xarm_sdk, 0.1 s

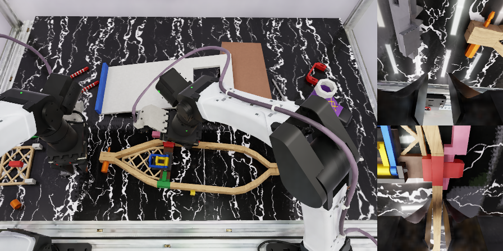R 291 -18 19, 0 26 -96, 100 -5 -1, 13. L 206 251 63, 4 0 -100, 13 -99 0, 28. Camera -10 -11 724, 45 -1 -89, 0 -100 1
right.set_servo_cartesian([290.8, -17.8, 18.8, -179.2, -15.3, 86.7])
right.set_gripper_position(131)
left.set_servo_cartesian([205.9, 251.0, 63.5, 179.8, -2.1, 7.5])
left.set_gripper_position(273)

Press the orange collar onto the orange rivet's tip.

right.set_servo_cartesian([292.8, -19.7, 17.8, -179.5, -15.0, 86.5])
right.set_gripper_position(0)
left.set_servo_cartesian([172.1, 313.8, 61.7, 180.1, -0.6, 26.6])
left.set_gripper_position(275)
